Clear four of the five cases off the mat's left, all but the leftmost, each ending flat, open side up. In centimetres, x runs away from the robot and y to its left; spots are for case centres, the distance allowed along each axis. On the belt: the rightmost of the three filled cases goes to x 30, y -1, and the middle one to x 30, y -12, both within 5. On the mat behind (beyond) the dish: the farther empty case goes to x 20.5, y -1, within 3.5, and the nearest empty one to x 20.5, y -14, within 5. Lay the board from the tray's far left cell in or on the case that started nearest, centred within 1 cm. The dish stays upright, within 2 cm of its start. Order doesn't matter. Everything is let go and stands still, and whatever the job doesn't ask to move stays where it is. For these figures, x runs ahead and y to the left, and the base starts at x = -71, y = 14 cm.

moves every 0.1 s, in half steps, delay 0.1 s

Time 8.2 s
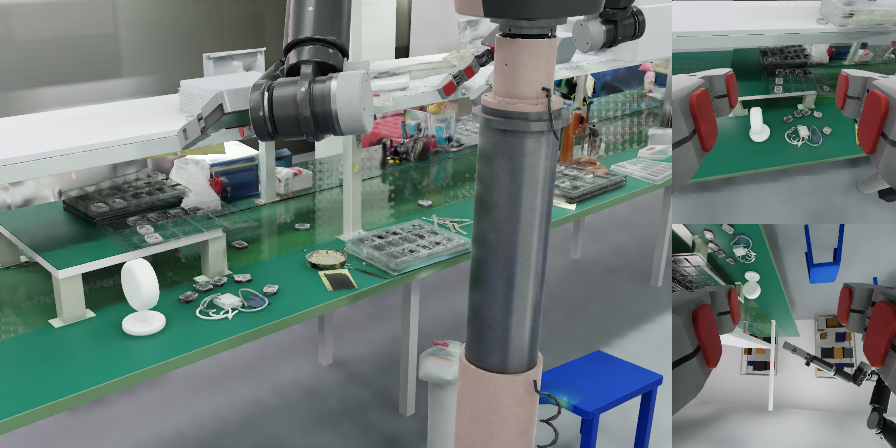C520 R570587701430559460549501413105e655545687 L439592627457544579587500549106e480550486 E500554

B515487497
B515487497
B515488497
B515488497
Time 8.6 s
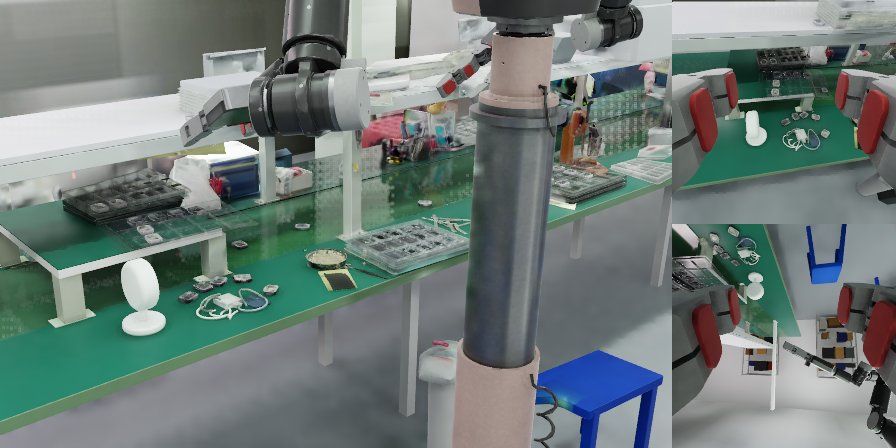C520 R570587706430559461549501413105e656545691 L439592633457544579588500548106e480550491 E500554

B514488497
B514488497
B514488497
B515488497
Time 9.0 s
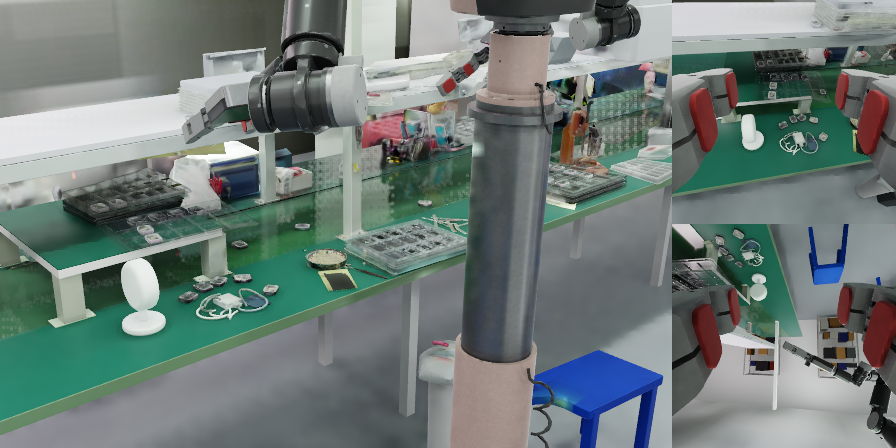C520 R571587711429559461548501413105e656545696 L439592639458544579588500548106e479550497 E500554

B515488497
B515487497
B515487497
B515487497
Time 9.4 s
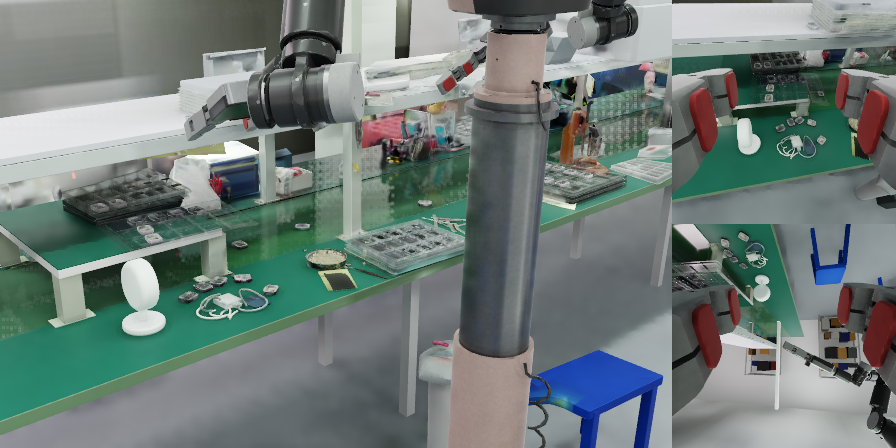C520 R571587716429559462548501412105e656545700 L440592645458544579588500547106e478550502 E500554

B515488497
B515488497
B514488497
B514488497
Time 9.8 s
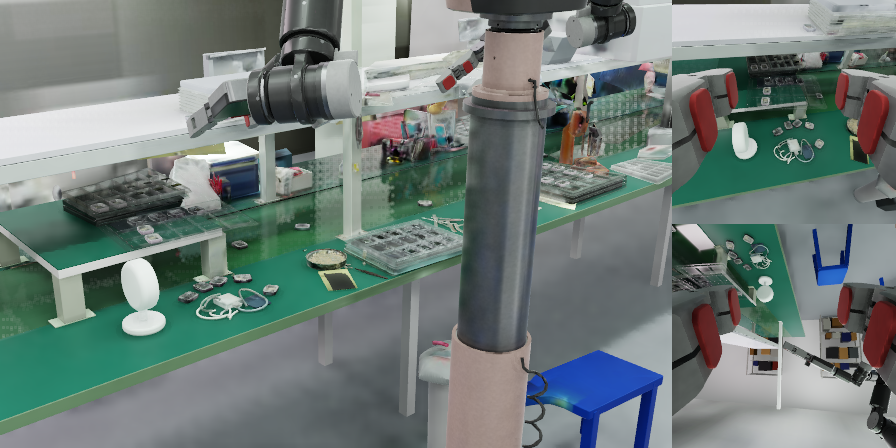C520 R572587721429559462547501412105e657545705 L440592650458544579588500547106e478550508 E500554

B514488497
B515488496
B515487497
B515487497
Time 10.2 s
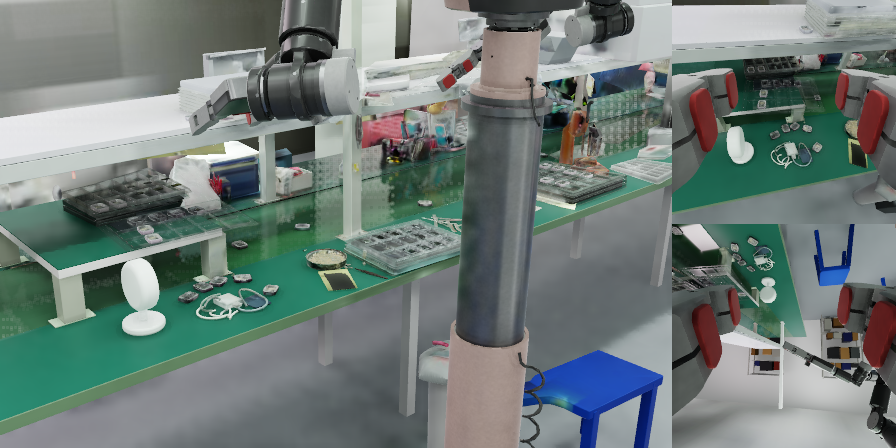C520 R572587726429559462547501412105e658545709 L440592656459544580589500546106e477550513 E500554

B515487497
B515488497
B515488497
B515488497
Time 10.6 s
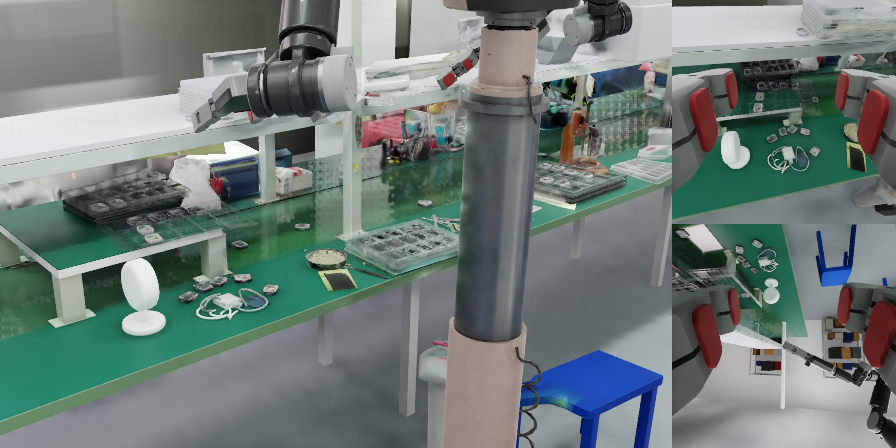C520 R573587731428559463546501411105e658545714 L440592662459544580589500546106e476550519 E500554

B515488497
B514488497
B514488497
B514487497
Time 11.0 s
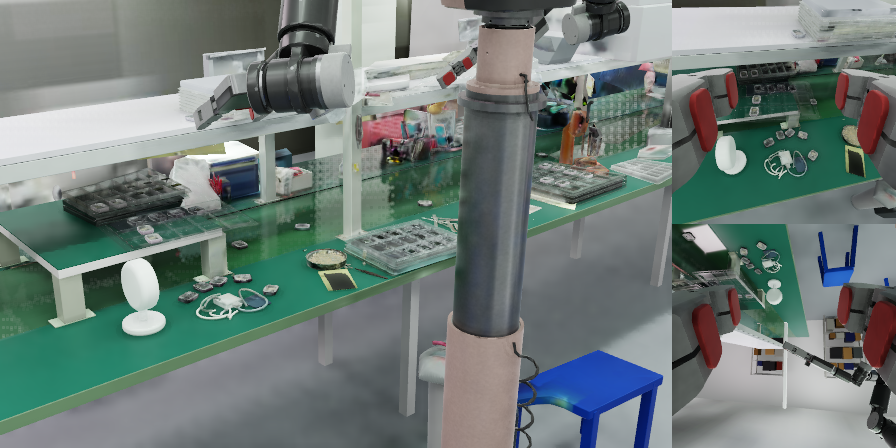C520 R574587736428559463546501411105e659545719 L440592668460544580589500545106e476550525 E500554

B515487497
B515487497
B515488496
B515488496
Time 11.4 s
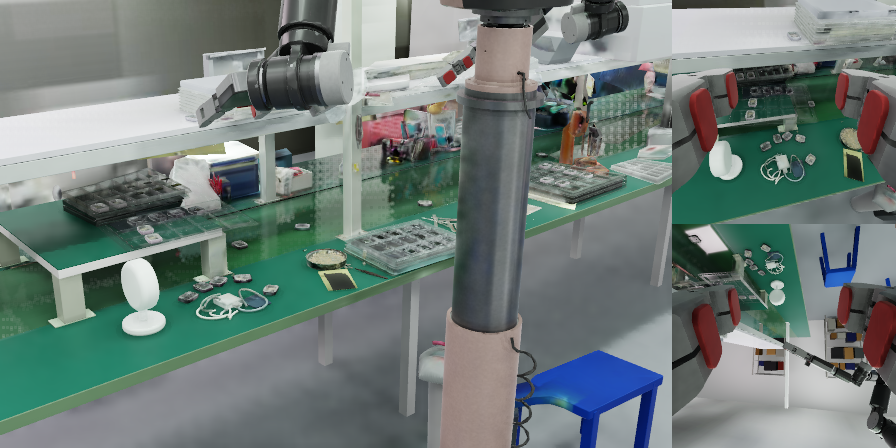C520 R575587741428559464545501411105e659545723 L441592674460544580590500544106e475550530 E500554

B515488497
B515488497
B515488497
B515488497
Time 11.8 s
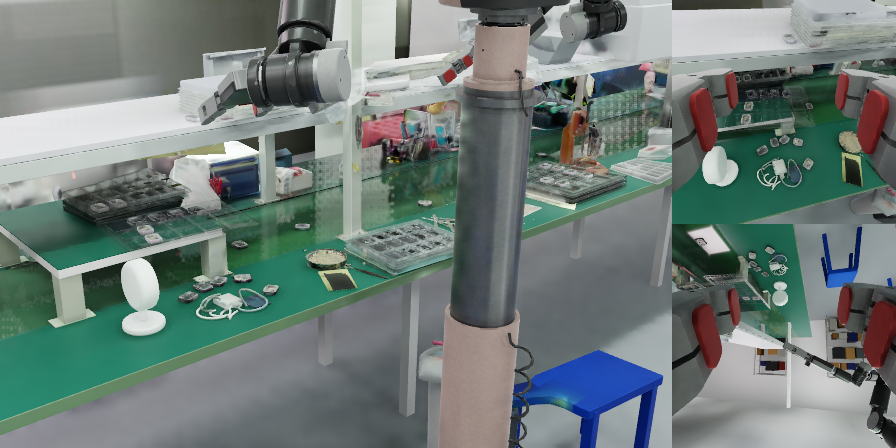C520 R575587746428559464545501411105e660545728 L441592679461544581590500544106e475550536 E500554

B514488497
B514487497
B514487497
B515487497
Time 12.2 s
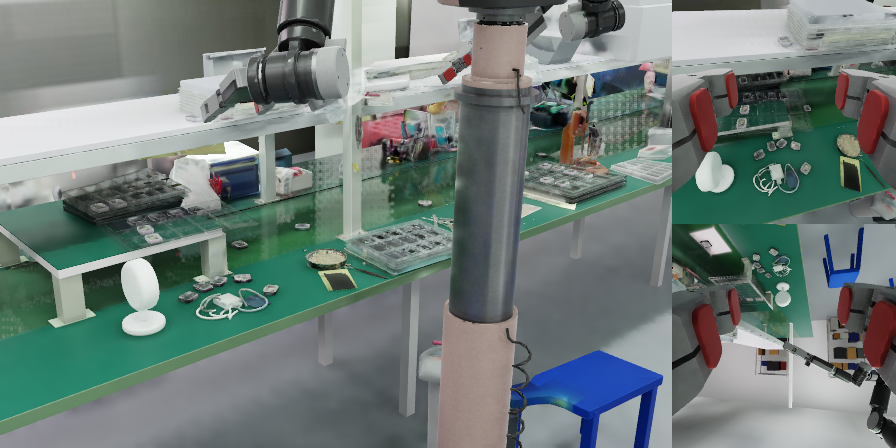C520 R576587751428559465544501410105e661545732 L442592685461544581590500543106e474550541 E500554

B515488497
B515488497
B515488497
B515488497
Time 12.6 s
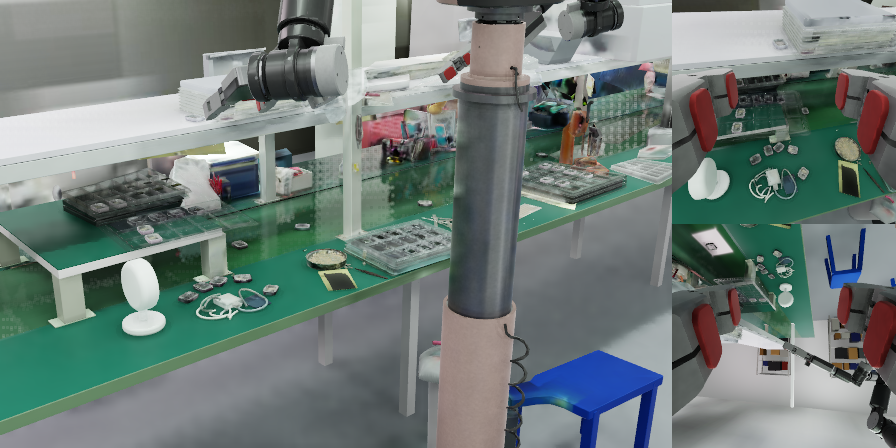C520 R577587756427559465544501410105e661545737 L442592691462544581590500543106e474550547 E500554

B515488497
B515488497
B515488497
B514487497
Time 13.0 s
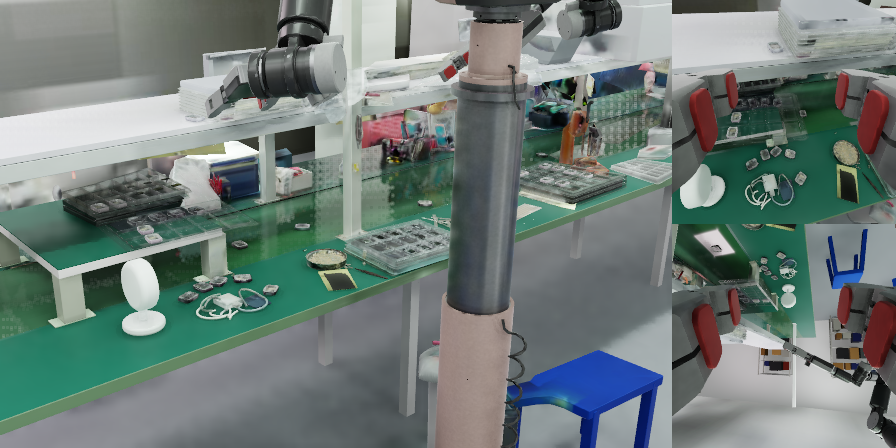C520 R578587761427559465543501410105e662545741 L442592697462544581591500542106e474550553 E500554

B514487497
B515487497
B515488497
B515488497
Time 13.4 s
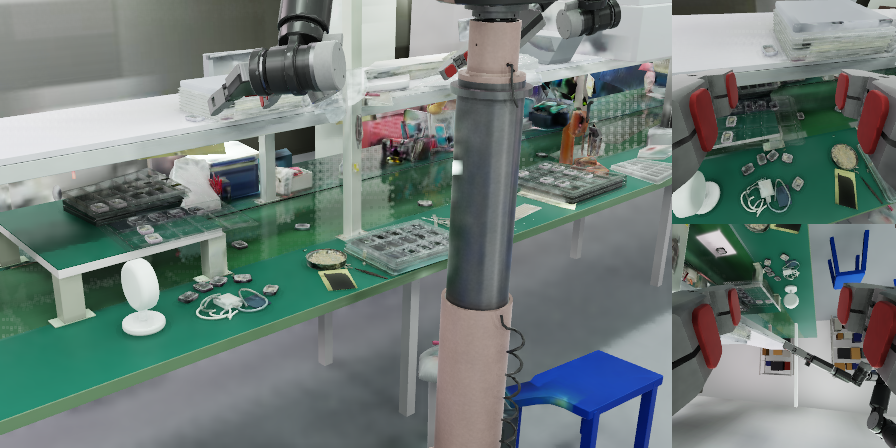C520 R579587766427559466543501410105e663545746 L443592702463544582591500542106e473550558 E500554

B515488497
B515488497
B515488497
B515488497
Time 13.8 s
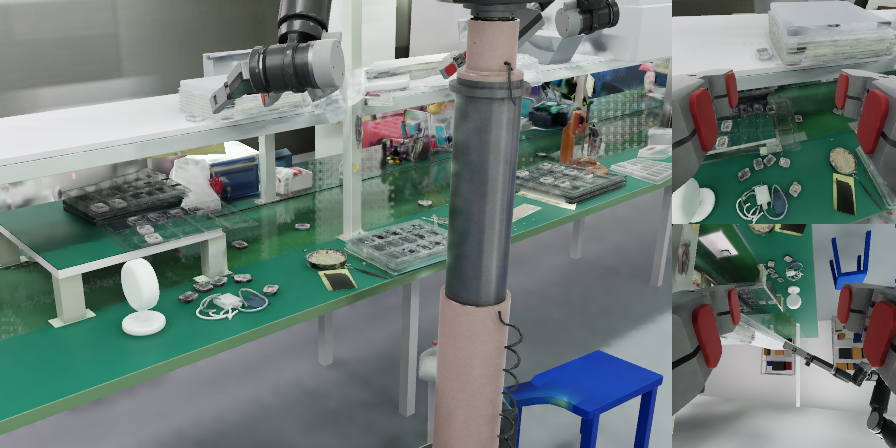C520 R579587771427559466542501409105e663545750 L443592708463544582591500541106e473550564 E500554

B514488497
B514488497
B514487497
B515487497
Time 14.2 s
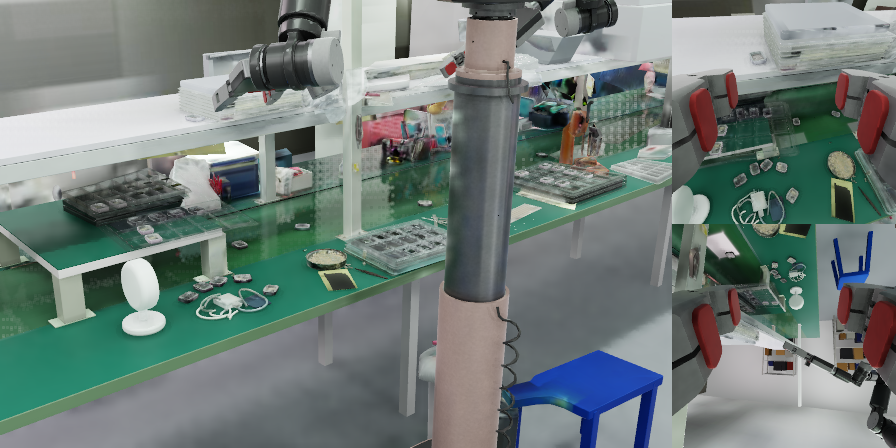C520 R580587776427559467542501409105e664545754 L444592714464544582591500541106e473550569 E500554

B511491497
B508494498
hold
hold
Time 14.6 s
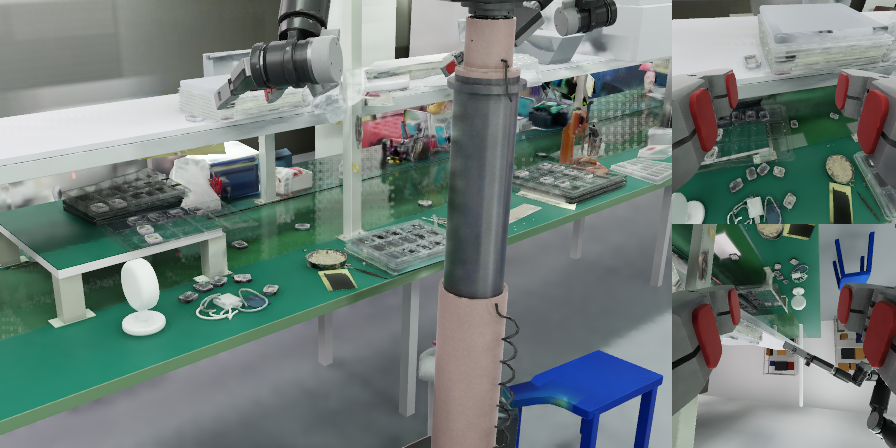C520 R581587779426559467541501409105e665545757 L444592718464544582591500540106e472550573 E500554

hold
R500514500e499514502 L500514500e497514500
R500528500e499528502 L498528499e497528500
R500536500e500532500 L500536500e500534500
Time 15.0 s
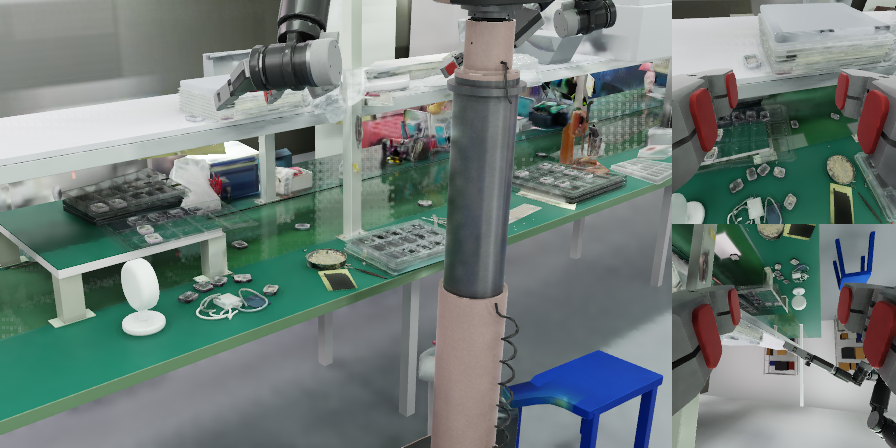C520 R581590779426559467541501409105e665548758 L444594718464544582591500541106e472552573 E500554

R501534498e500532500 L501536498e502532501
R500536500e499534502 L500536500e500536500
R500536500e500534503 L500536500e500536500
R500534500e500534503 L500536500e500536500
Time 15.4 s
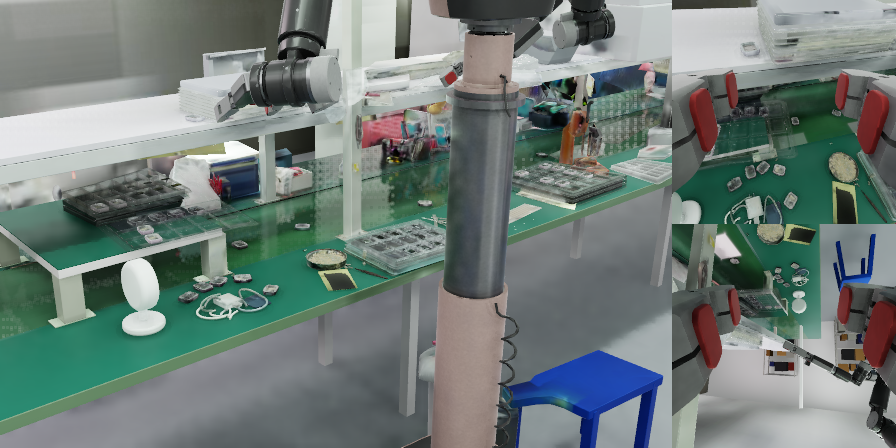C520 R581596780426559467541501409105e665555758 L444601718464544582591500541106e472559573 E500554

R500534500e499534502 L500534500e500536500
R500536500e499534502 L500534500e500536500
R500536500e499534502 L500536500e500536500
R500536500e499534502 L500536500e500536500
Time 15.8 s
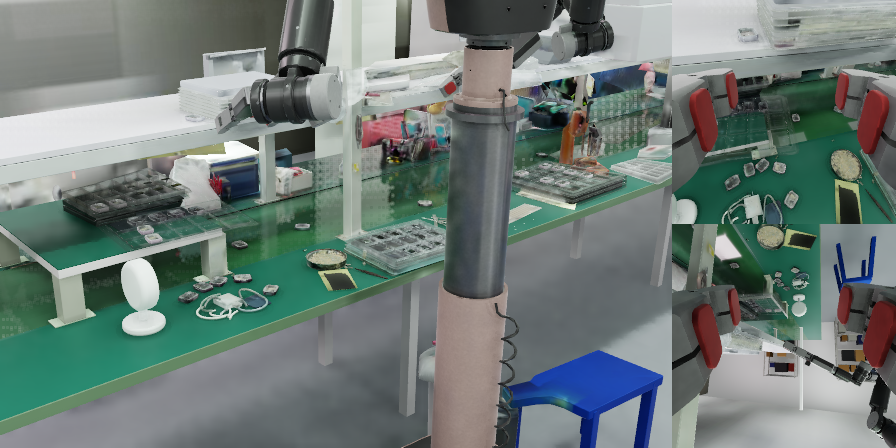C520 R581603780426559467541501409105e665562758 L444608718464544582591500541106e472566573 E500554

R498536499e500534503 L501536498e500536500
R498534499e500534503 L501536498e500536500
R500534500e499534502 L500536500e500536500
R500536500e499534502 L500534500e500536500
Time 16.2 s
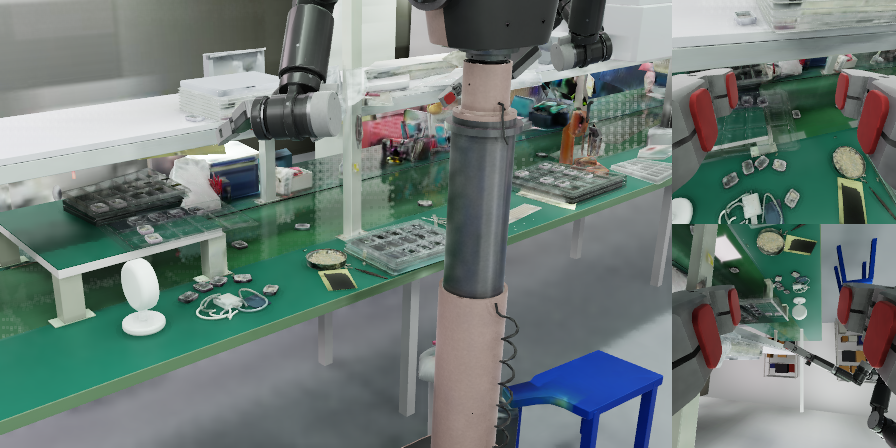C520 R581610780426559467541501409105e665569758 L444615718464544582591500541106e472573573 E500554

R499536502e499534502 L498534499e500534500
R499536502e499534502 L500536500e500536500
R500534500e499534502 L500536500e502536501
R500534500e500534500 L500536500e500536500
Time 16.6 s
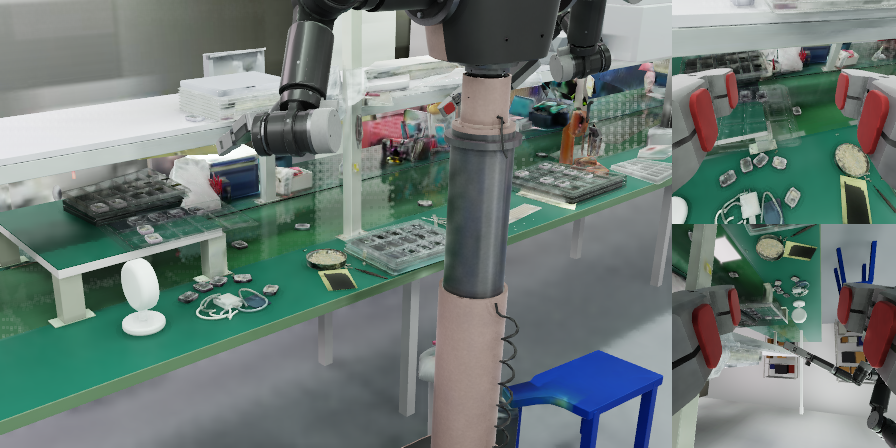C520 R581617780426559467541501409105e665576758 L444622718464544582591500541106e472580573 E500554

R500536500e502534501 L500536500e500536500
R500536500e500534500 L500536500e500536500
R500534500e499534502 L500534500e500536500
R498534499e499534502 L500534500e500536500
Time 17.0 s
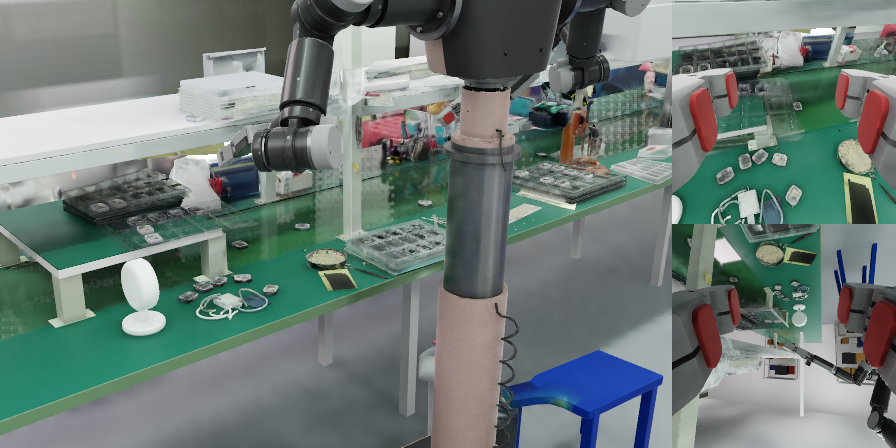C520 R581624780426559467541501409105e665583758 L444629718464544582591500541106e472587573 E500554

R500536500e500534500 L500536500e500536500
R500536500e499534502 L500536500e500536500
R500536500e499534502 L500536500e500536500
R500534500e499534502 L500536500e500536500
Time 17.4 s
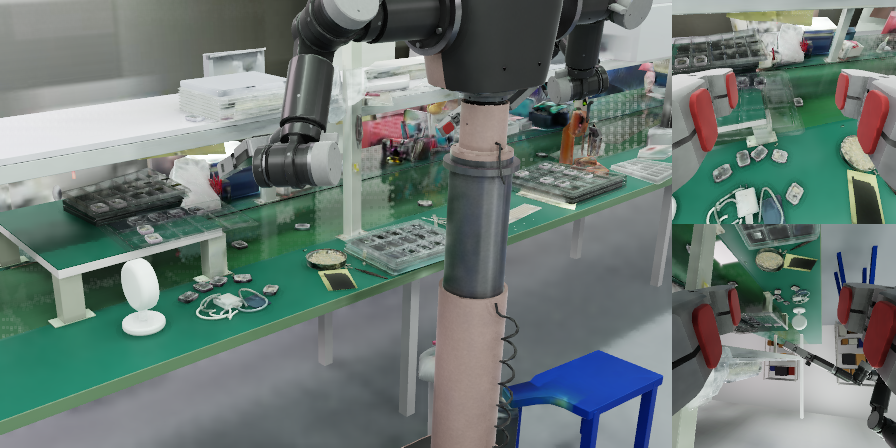C520 R581631780426559467541501409105e665590758 L444636718464544582591500541106e472594573 E500554

R500534500e500534503 L500534500e500536500
R498536499e502534501 L500534500e500536500
R500536500e499534502 L500536500e500534500
R500534500e499534502 L500536497e500534500
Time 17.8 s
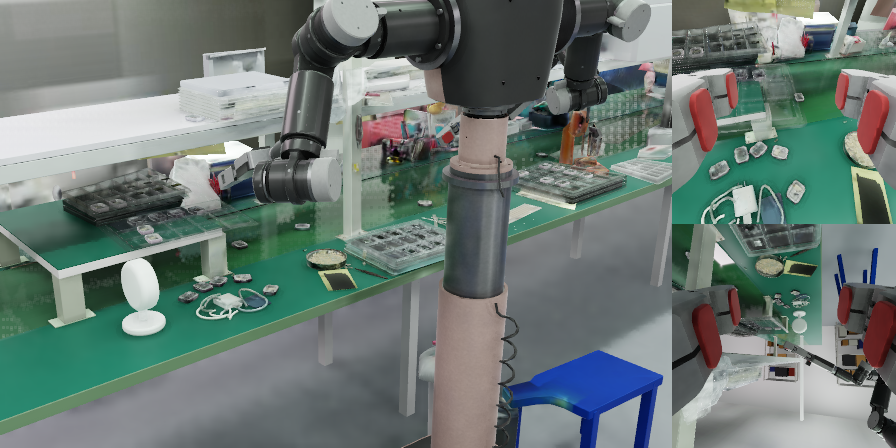C520 R581638780426559467541501409105e665597758 L444643718464544582591500540106e472601573 E500554

R500534500e499534502 L500536497e500536500
R500536500e499534502 L500536500e499536502
R498536499e499534502 L500536500e500536503
R500536500e500534503 L500534500e502536501
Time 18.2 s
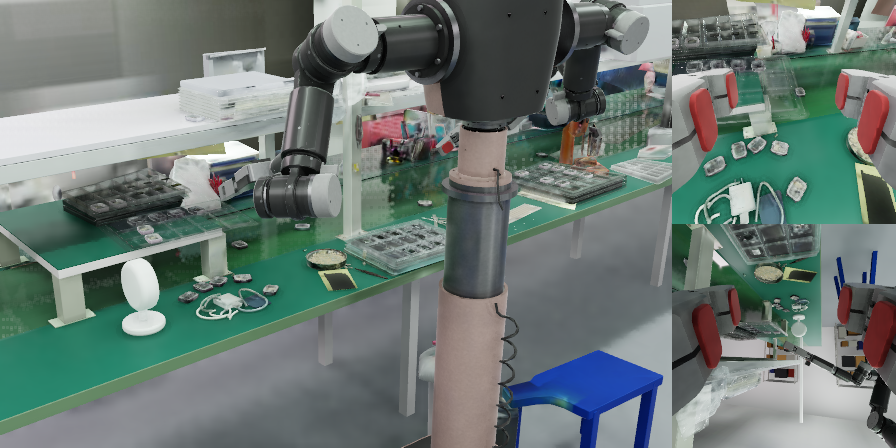C520 R581645780426559467541501409105e665604758 L444650718464544582591500541106e472608573 E500554

R500536500e500534503 L500534500e502536501
R500534500e499534502 L500536500e499536502
R500534500e499534502 L500536500e499536502
R499536502e499534502 L500536500e500536500
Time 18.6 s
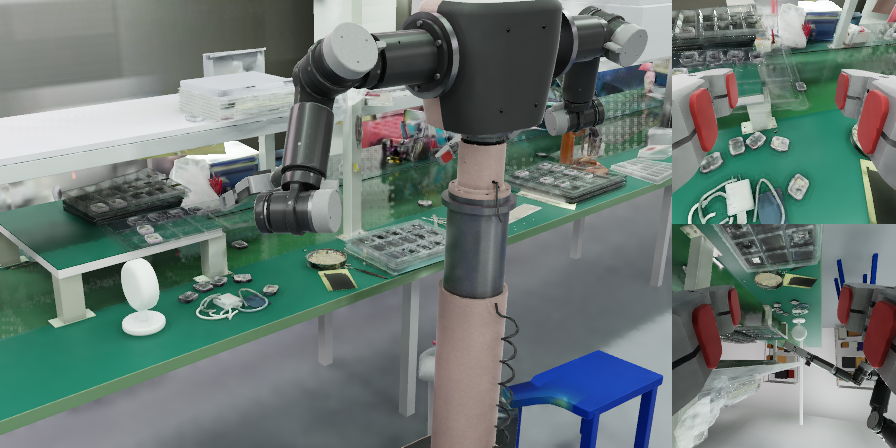C520 R581652780426559467541501409105e665611758 L444657718464544582591500541106e472615573 E500554

R500536500e499534502 L500536500e502536501
R498534499e500534500 L500534500e500536500
R498534499e502534501 L500534500e499536502
R500536500e499534502 L500536500e500536500
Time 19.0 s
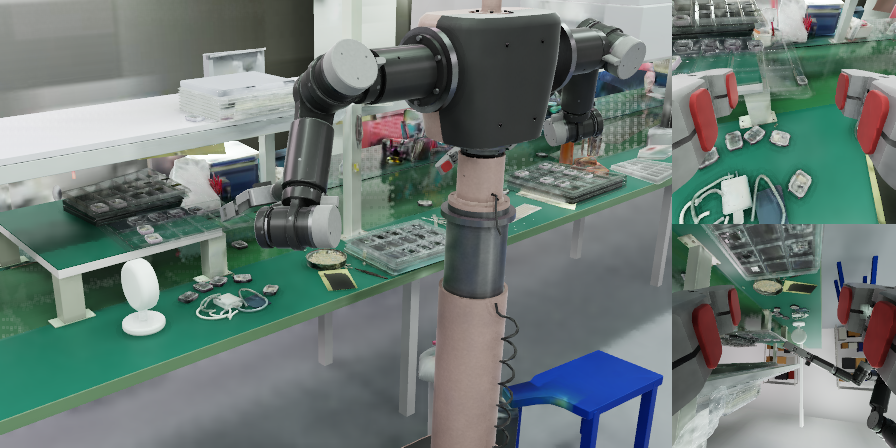C520 R581659780426559467541501409105e665618758 L444664718464544582591500541106e472622573 E500554

R500536500e499534502 L500536500e500536500
R500536500e499534502 L500536500e500536500
R500536500e499534502 L500536500e500536500
R500536500e499534502 L500536500e500536500
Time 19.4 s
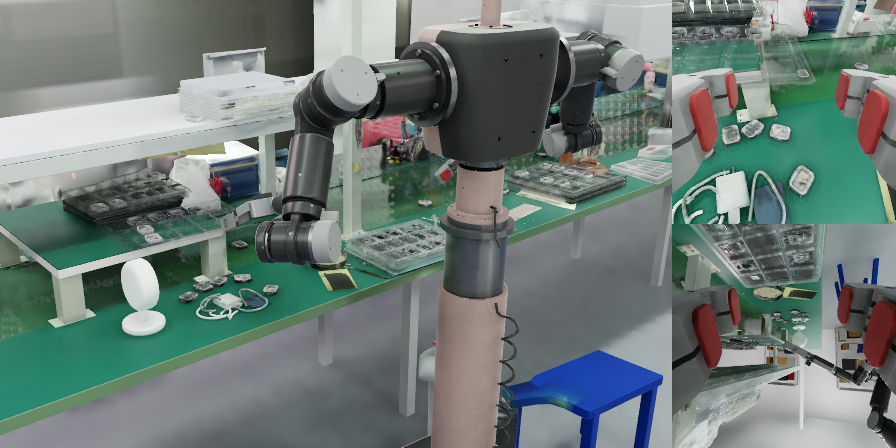C520 R581666780426559467541501409105e665625758 L444671718464544582591500541106e472629573 E500554

R500536500e502534501 L500536500e500536500
R500534500e500534503 L500536500e500536500
R500534500e499534502 L500534500e500536500
R500536500e499534502 L500534500e500536500
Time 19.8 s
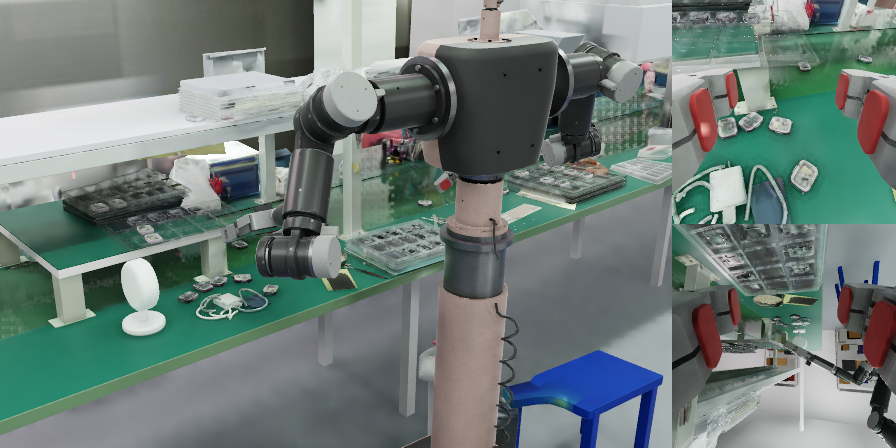C520 R581673780426559467541501409105e665632758 L444678718464544582591500541106e472636573 E500554

R500536500e499534502 L500536500e500536500
R498536499e499534502 L500536500e500536500
R498536499e499534502 L498534499e500536500
R500522500e500522503 L498522499e500524500
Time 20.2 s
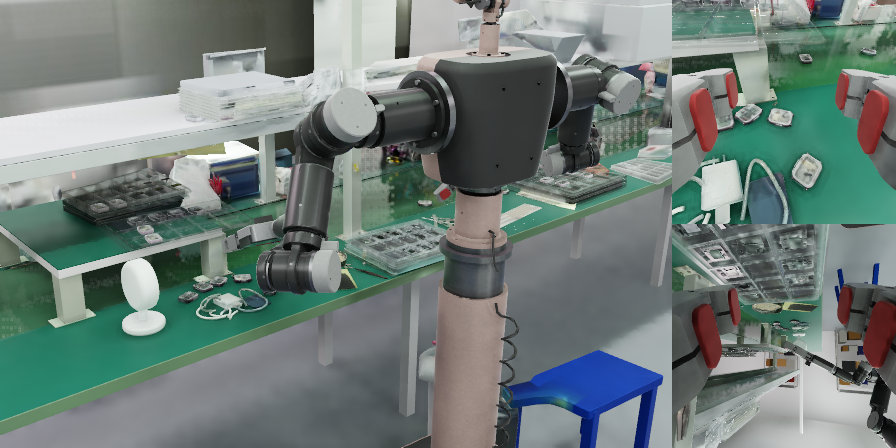C520 R581680780426559467541501409105e665638758 L444685718464544582591500541106e472642573 E500554

R500510500e500510503 L500512500e500512500
R500506500e499506502 L500506500e499506502
R500506500e500506503 L500506500e499508502
R500504500e500508503 L500504500e499510502
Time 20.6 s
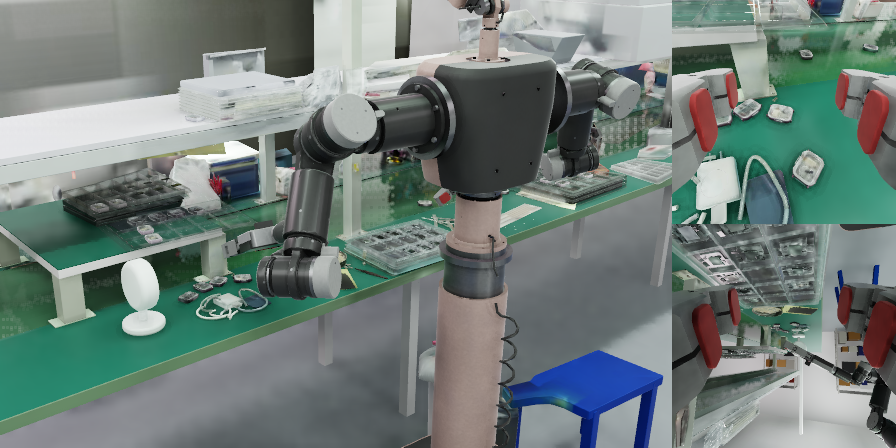C520 R581682780426559467541501409105e665640758 L444687718464544582591500540106e472644573 E500554

R500504500e499510504 L500504500e499512502
R500508500e499508502 L500508500e500510500
R498506499e499506502 L501506498e500508500
R498506499e500508503 L500504500e499508502
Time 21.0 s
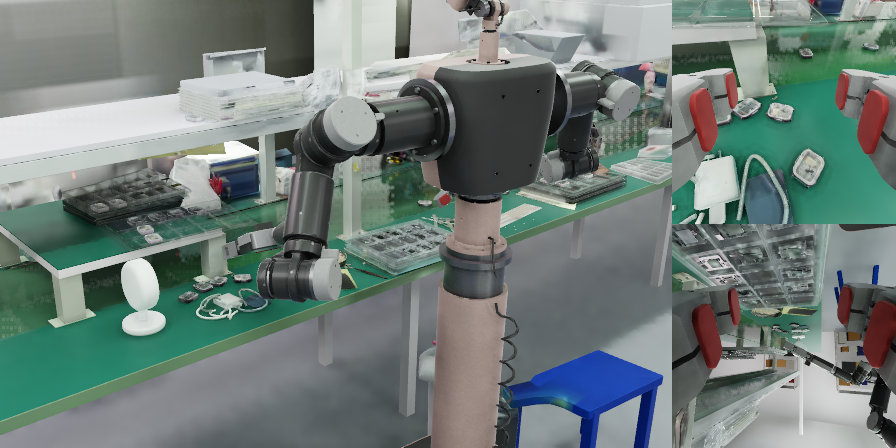C520 R581683780426559467541501409105e665641758 L444688718464544582591500540106e472645573 E500554

R500504500e500508503 L500506500e499512502
R500504500e499510504 L500506500e497512500
R500508500e500508503 L500506500e499510502
R500506500e500506503 L500504500e500506500
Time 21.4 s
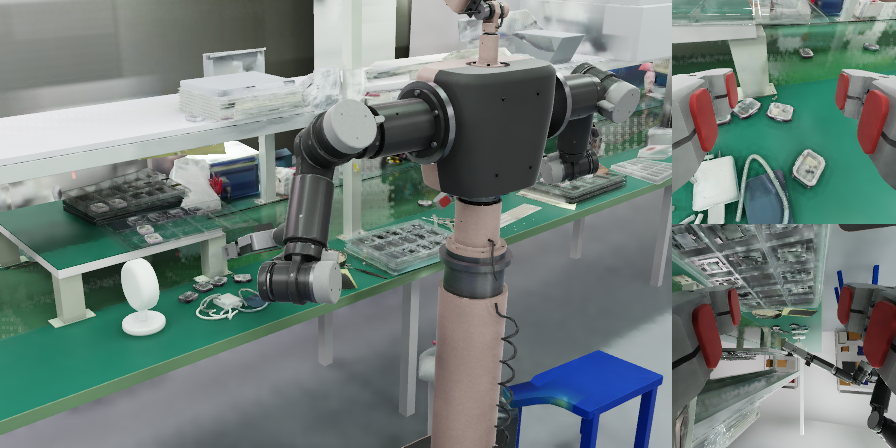C520 R581684780426559467541501409105e665642758 L444689718464544582591500541106e472647573 E500554

R500506500e500506503 L500506500e500508500
R500504500e500508503 L500506500e499510502
R500504500e499510504 L500506500e497512500
R499508502e499508502 L500506500e500510500
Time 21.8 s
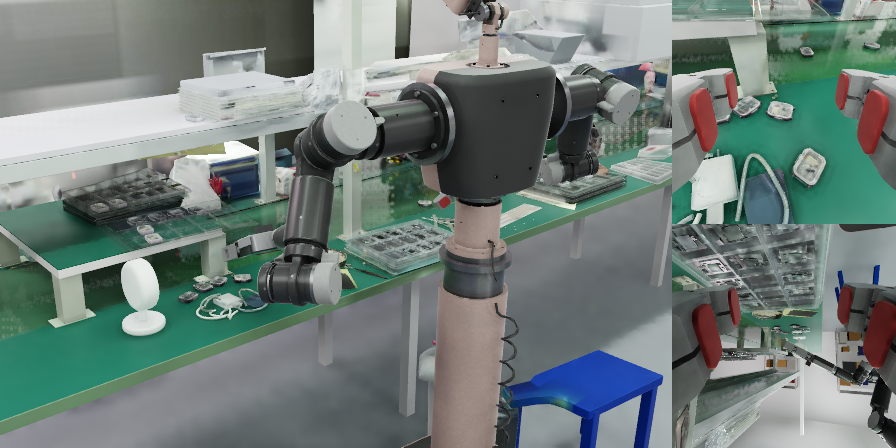C520 R581685780426559467541501409105e665643758 L444690718464544582591500541106e472647573 E500554

R500506500e500506503 L500504500e500508500
R500506500e500508503 L500506500e497510500
R500506500e500510503 L498506499e497510500
R498504499e499506502 Le500506500
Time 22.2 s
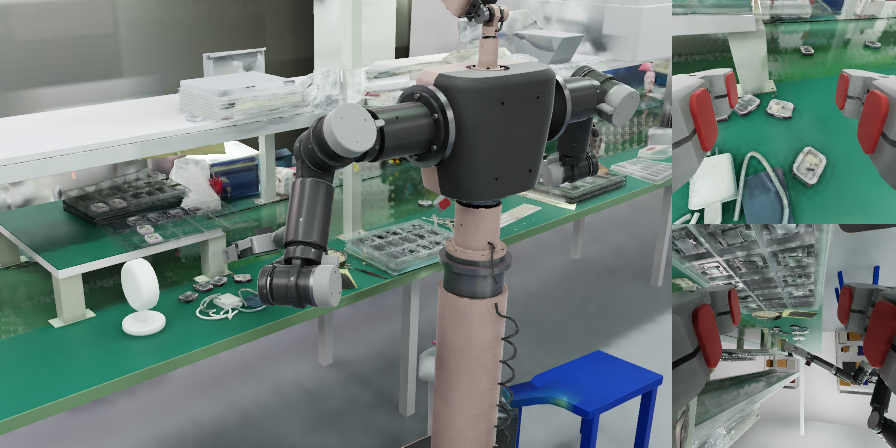C520 R581686780426559467541501409105e665644758 L444690718464544582591500541106e472648573 E500554

Re499502502 Le500502500
Re499500502 Le500502500
Re500500503 Le500502500
Re500500503 Le500502500
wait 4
L494516508502506501460
L487532515506510502460
L477550518508514503500
